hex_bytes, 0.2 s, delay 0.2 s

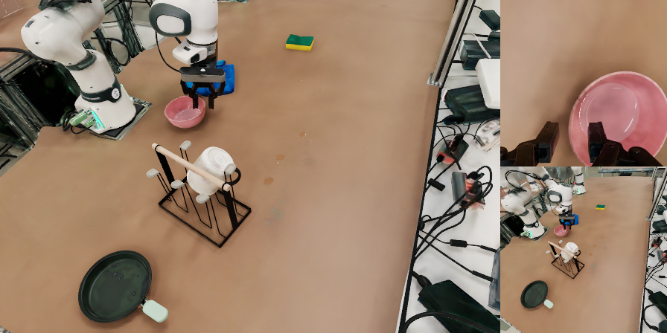R -228 684 876, -20 98 -2, -97 -20 -10, 32. Camera 739, -8 75 65, 99 11 0

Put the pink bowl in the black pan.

8067FD7FD7FD807806FFF
